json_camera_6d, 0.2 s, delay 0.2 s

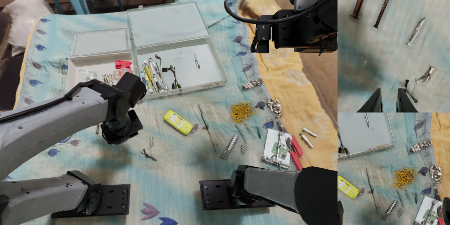R 239 -146 407, -2 1 100, 100 -1 2, 98. L -133 74 586, -3 42 91, 87 -44 23, 17. Camera 629, 2 -48 -88
{"right": {"position": [0.239, -0.146, 0.407], "rotation": [-0.015, -1.000, 0.013, 1.000, -0.015, 0.024], "gripper": 0.098}, "left": {"position": [-0.133, 0.074, 0.586], "rotation": [-0.496, -0.797, 0.346, 0.868, -0.439, 0.233], "gripper": 0.017}}

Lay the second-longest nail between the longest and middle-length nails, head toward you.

{"right": {"position": [0.239, -0.146, 0.407], "rotation": [-0.015, -1.000, 0.013, 1.000, -0.015, 0.025], "gripper": 0.098}, "left": {"position": [-0.057, 0.116, 0.569], "rotation": [-0.886, -0.402, 0.229, 0.463, -0.773, 0.433], "gripper": 0.017}}
